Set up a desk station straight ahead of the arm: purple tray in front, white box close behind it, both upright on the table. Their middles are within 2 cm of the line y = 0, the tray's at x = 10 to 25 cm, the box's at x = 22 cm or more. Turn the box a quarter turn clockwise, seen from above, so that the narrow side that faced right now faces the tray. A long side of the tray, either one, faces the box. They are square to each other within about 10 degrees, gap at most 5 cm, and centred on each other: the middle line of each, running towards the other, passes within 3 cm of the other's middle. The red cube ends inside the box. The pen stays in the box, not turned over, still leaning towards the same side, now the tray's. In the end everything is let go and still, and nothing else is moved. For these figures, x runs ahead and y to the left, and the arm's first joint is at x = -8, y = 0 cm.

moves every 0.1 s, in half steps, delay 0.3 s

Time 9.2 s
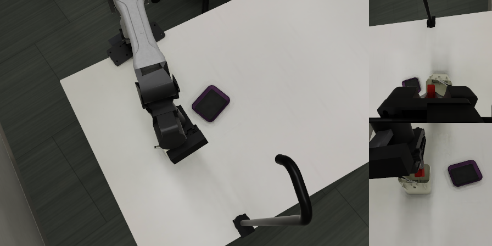C573 R500725314535592481417521447017

hold
R499524506
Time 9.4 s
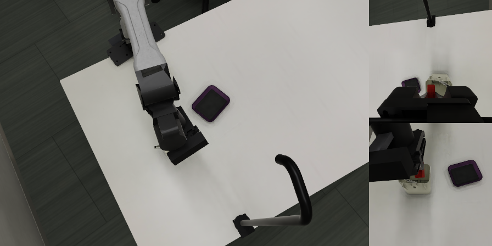C573 R500726314535592481418521447017

R495546511502500502490
R496558515
R499554508
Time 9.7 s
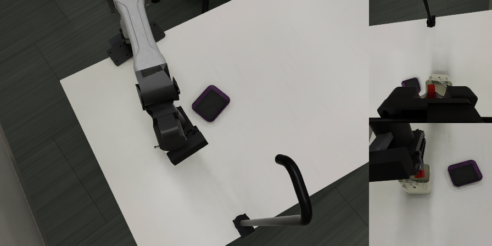C573 R500727313535591480418521447017

R502540500496500499490
R502532500
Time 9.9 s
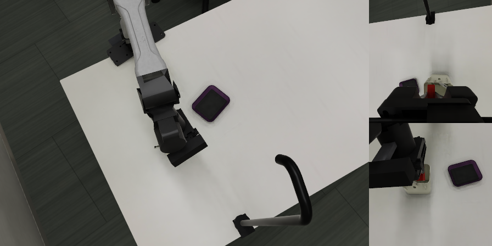C573 R500732314535592482418521448017

R500522502
R500518502
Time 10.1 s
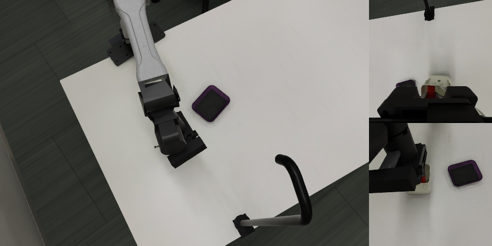C573 R500738314535592482418521447017

R500512502500500500514
R500504502500500500508
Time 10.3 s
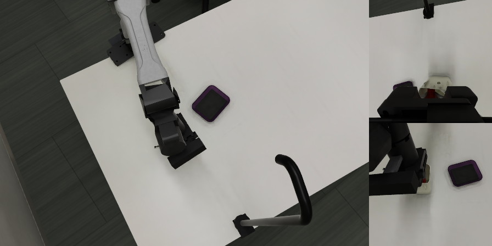C573 R500741314535592481418521447017

R500500502498500500506
R500500502500500500495
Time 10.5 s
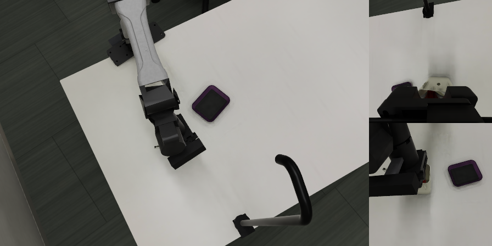C573 R500742314535592481418521447018

R500498502500500500505
hold
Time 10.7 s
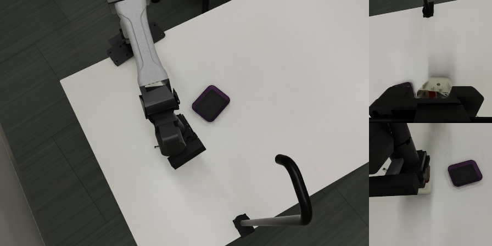C573 R500742314535592481418521447019

hold
R500496502
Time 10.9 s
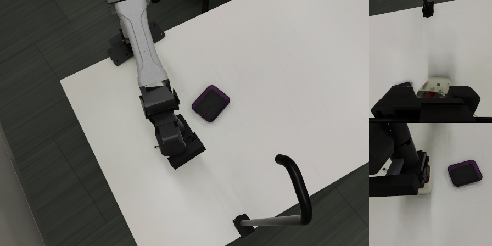C573 R500742314535592481418521447025

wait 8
R505474491496500499500
R508452481494500497500
R509418475487500496500
R512394468481500494500
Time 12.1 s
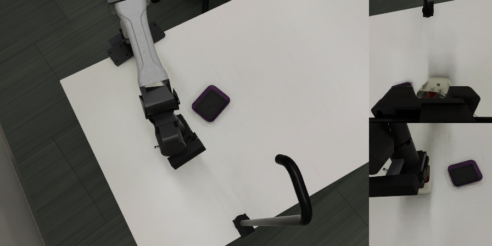C573 R500743315535592482418521447025

R511376492481498496500
R512362515482496500500
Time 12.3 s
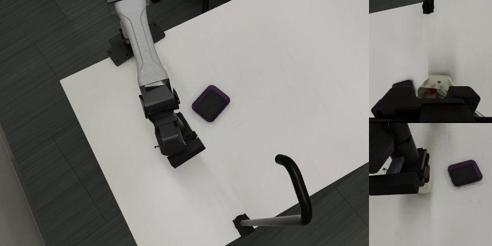C573 R500739315535592483418521448025

R533412552480490517500
R557472581478484533500
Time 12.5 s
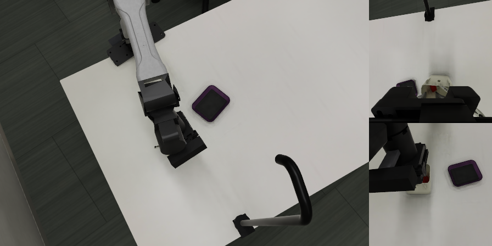C573 R500732315535592482418521448025

R567518608482482549500
R559540609483488557500
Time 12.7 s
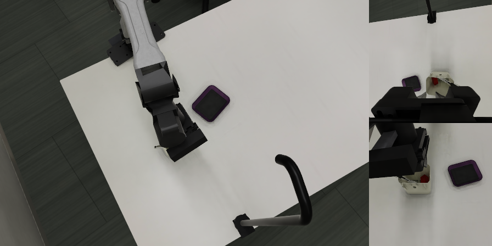C573 R500725317534592481418519446025

R553550594480494561500
R554554588476496564500
